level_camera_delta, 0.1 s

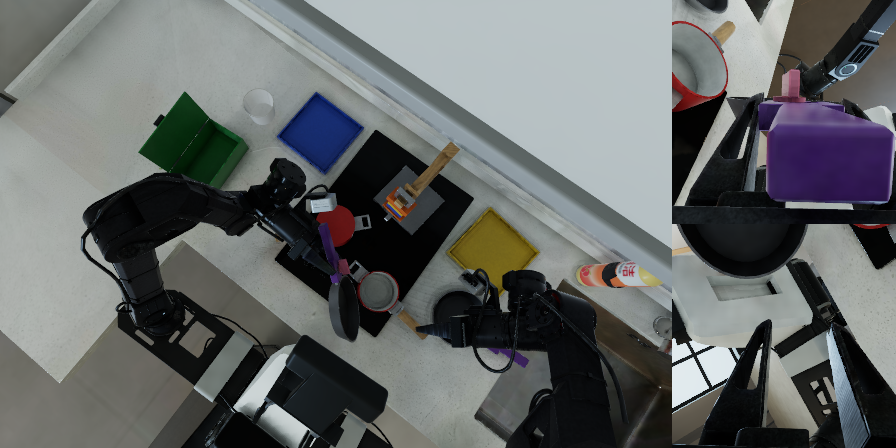R 172 696 -78, -78 62 -5, 62 78 -1, 33. L -5 706 42, 75 15 -64, -21 -87 -45, 43. Camera 900, 0 99 17, 100 0 0

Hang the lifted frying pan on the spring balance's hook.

R500507495511486494495 L507497491511507489457
